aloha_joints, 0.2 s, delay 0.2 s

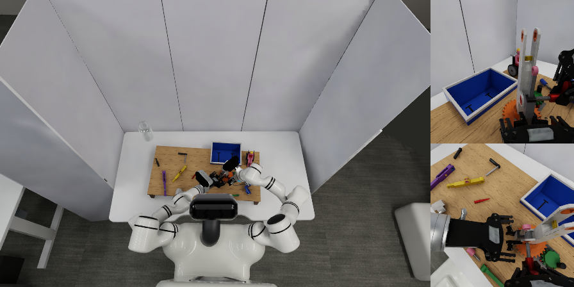R joints 36 97 -117 -102 -135 -84 194, 346 -104 179, 25 23 -94, 69 -73 0, 14. L joints -15 -117 134 79 163 14 -182, 375 -50 143, 59 -64 -50, -73 -68 0, 14. Camera -162 13 1510, 48 -2 -87, -1 -100 2
[-0.258, -2.046, 2.339, 1.383, 2.837, 0.250, -3.170, 0.23, 0.625, 1.693, -2.041, -1.786, -2.352, -1.462, 3.382, 0.22]

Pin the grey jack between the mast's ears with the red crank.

[-0.258, -2.046, 2.339, 1.382, 2.838, 0.250, -3.171, 0.00, 0.652, 1.708, -2.039, -1.750, -2.350, -1.454, 3.380, 0.00]
